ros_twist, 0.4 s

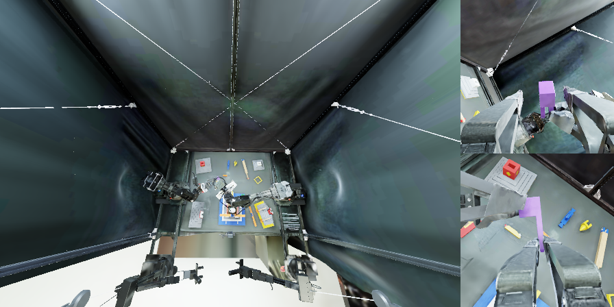R 38 64 284, 70 36 -61, 59 -77 23, 3. L 64 112 279, 62 -75 23, -43 -8 90, 45. Camera -180 15 1234, 43 -1 -90, 1 -100 1

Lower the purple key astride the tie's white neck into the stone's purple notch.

right_twist: {linear: {x: 0.000, y: 0.000, z: 0.000}, angular: {x: 0.00, y: 0.00, z: 0.00}}
right_gripper: {position: 0.000}
left_twist: {linear: {x: 0.001, y: -0.001, z: 0.000}, angular: {x: 0.00, y: 0.00, z: 0.00}}
left_gripper: {position: 0.041}
